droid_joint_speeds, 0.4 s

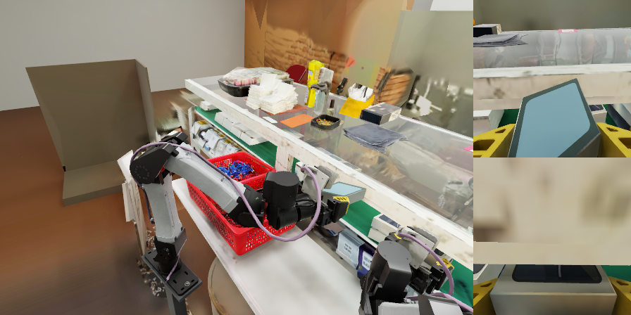R joints 32 83 25 59 47 -2, 365 -224 91, 97 -26 2, -26 -97 2, 70. L joints -61 87 53 34 -43 0, 312 -16 173, 95 -31 0, -31 -95 -1, 54. Camera -244 -212 579, 62 61 -49, 70 -72 0

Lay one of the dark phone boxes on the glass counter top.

[0.00, 0.00, 0.00, 0.00, 0.00, 0.00, 0.70, 0.09, 0.27, 0.69, -0.49, 0.08, 0.00, 0.86]
